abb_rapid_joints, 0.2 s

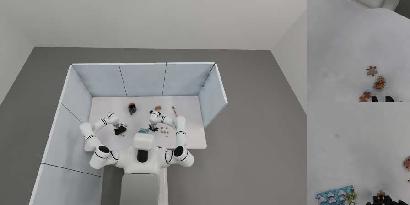R joints 66 105 -140 -66 -114 -77 -103, 319 -77 45, 0 0 -100, -26 -97 0, 13. L joints -42 -82 138 79 112 73 -72, 316 246 37, 0 0 -100, -47 88 0, 19. Camera -163 -49 1430, 50 -2 -87, 0 -100 2
T_ROB_R: MoveAbsJ [66.0,104.7,-140.2,-66.1,-113.9,-77.0,-102.9], vmax, fine, tool0;
T_ROB_R: g_MoveTo 13.4;
T_ROB_L: MoveAbsJ [-42.5,-82.4,137.5,79.4,112.2,72.9,-71.8], vmax, fine, tool0;
T_ROB_L: g_MoveTo 19.4;

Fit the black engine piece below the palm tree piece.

T_ROB_R: MoveAbsJ [68.5,110.1,-137.3,-61.3,-116.5,-78.4,-80.6], vmax, fine, tool0;
T_ROB_R: g_MoveTo 8.7;
T_ROB_L: MoveAbsJ [-41.7,-81.7,137.2,79.4,111.9,72.7,-72.1], vmax, fine, tool0;
T_ROB_L: g_MoveTo 19.6;
